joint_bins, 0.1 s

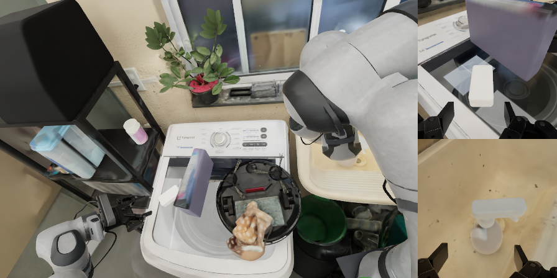R joints 35 38 -39 -136 -65 161 146, 471 -470 172, 11 -63 -77, -98 -18 0, 88. L joints -60 -75 124 -151 32 152 104, 391 360 228, 37 -79 -49, -93 -36 -11, 69. Camera -18 -19 998, 65 8 -76, -16 -96 -23

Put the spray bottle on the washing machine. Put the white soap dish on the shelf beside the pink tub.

129 129 127 128 129 129 128 254 128 128 128 128 128 128 128 198
